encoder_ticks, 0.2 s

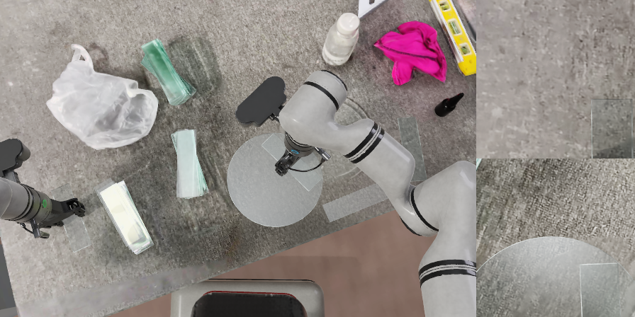R joints 68 104 -109 -67 -124 -103 186, 358 -91 27, 0 0 -100, 71 -71 0, 47. L joints -14 -76 91 105 117 107 -229, 240 360 22, 0 0 -100, 43 -90 0, 38. Camera 157 -1 880, 23 2 -97, 1 -100 -2
2826,3230,806,1283,639,882,4168,47,1889,1185,3086,3245,3375,3263,-561,38

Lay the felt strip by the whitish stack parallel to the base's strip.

2816,3221,824,1253,638,853,4262,48,1849,1203,3059,3271,3331,3318,-620,27
